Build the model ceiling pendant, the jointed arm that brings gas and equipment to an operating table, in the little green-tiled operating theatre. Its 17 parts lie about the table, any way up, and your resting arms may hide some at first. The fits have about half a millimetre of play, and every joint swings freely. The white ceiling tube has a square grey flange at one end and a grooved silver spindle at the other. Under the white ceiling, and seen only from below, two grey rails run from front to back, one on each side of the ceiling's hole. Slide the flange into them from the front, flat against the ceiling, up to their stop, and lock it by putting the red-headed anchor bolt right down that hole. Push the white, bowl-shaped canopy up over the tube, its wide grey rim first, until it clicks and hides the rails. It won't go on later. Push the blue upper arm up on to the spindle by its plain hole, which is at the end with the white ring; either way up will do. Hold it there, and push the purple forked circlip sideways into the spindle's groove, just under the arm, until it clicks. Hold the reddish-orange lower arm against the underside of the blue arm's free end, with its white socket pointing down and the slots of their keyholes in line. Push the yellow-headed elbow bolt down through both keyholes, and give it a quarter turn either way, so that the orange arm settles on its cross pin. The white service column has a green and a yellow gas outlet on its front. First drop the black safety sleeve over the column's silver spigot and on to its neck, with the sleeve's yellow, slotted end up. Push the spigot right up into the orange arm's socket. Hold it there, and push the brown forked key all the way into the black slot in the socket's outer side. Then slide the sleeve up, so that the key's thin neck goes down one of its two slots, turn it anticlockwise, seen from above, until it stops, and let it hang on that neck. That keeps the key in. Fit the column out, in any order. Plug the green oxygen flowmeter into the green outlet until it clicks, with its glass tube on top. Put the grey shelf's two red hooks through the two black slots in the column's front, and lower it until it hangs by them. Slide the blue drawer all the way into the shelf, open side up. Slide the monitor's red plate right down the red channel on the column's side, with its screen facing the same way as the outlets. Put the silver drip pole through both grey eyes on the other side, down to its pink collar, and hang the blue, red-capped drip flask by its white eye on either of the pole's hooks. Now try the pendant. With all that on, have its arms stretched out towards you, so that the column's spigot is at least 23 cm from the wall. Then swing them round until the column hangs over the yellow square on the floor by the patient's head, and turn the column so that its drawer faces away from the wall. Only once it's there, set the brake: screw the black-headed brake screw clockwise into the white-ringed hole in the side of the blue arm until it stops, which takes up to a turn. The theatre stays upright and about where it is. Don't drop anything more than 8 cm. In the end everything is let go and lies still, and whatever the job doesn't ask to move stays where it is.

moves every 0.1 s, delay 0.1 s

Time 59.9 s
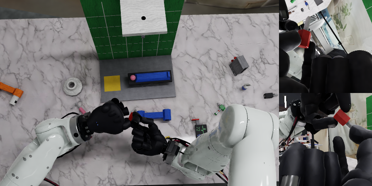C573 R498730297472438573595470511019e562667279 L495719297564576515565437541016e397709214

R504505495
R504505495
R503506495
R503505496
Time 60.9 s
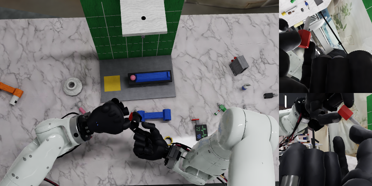C573 R500732295472438573595470510019e563670278 L495717298563576513565439546016e398710215

L501447527490489496490
L502447527490490496490
L502446528490490497490
L502447529489490498490
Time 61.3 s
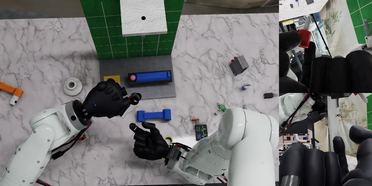C573 R500732295472438573595470510019e563670278 L495699309565576509553446565016e402711221

L504445529489492499490
L504445529488493499490
L504445531488494500490
L505448532487495501490
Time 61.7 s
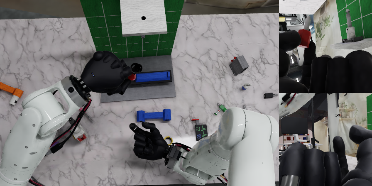C573 R500732295472438573595470510019e563670278 L495680320564577501545461580016e409707238

L507450535487496503490
L508451537486497503490
L509456541486498504490
L510461545486499504490
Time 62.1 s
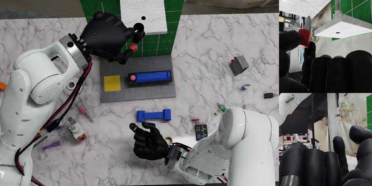C573 R500732295472438573595470510019e563670278 L497663335561578487543482589016e416695259

L511477542489499503490
L510490535492499502490
L509500526493500502490
L507500521495501501490
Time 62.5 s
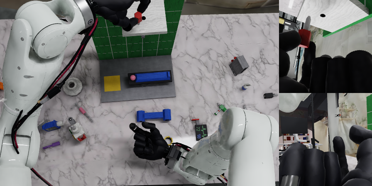C573 R500732295472438573595470510019e563670278 L500658349559578477542495591016e424681271

L505499513497501501490
L504503509
L504506506498500500490
L503508506
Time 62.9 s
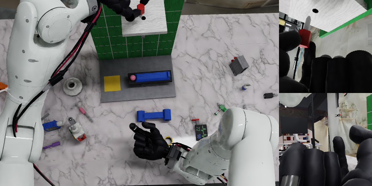C573 R500732295472438573595470510019e563670278 L502659353558577474542499591015e427677274

L502506505
L502505504
L503506504499500500490
L503507504
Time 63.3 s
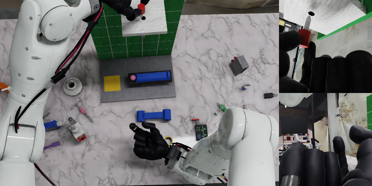C573 R500732295472438573595470510019e563670278 L502662355558577473542500591015e428677274

L502505504
L502502502
hold
hold
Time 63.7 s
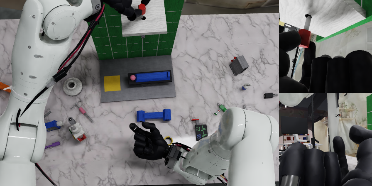C573 R500732295472438573595470510019e563670278 L502663356558577473542501591015e428677274

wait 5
L501501501499500501490
L502501501498499501490
L501505500
L500508500
